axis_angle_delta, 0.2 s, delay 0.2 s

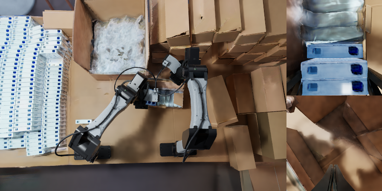R 392 -200 172, 23 32 -92, 80 -60 -1, 3. L 286 -77 108, -1 -47 -88, -100 8 -3, 85. Camera 170 -47 1101, 12 -1 -99, -4 -100 0

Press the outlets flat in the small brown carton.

right position: 0.0 0.0 0.0; rotation: -0.89 0.37 -0.27 0.1; gripper: 0.3
left position: -0.4 0.1 0.1; rotation: -0.62 0.60 -0.51 2.4; gripper: 9.8
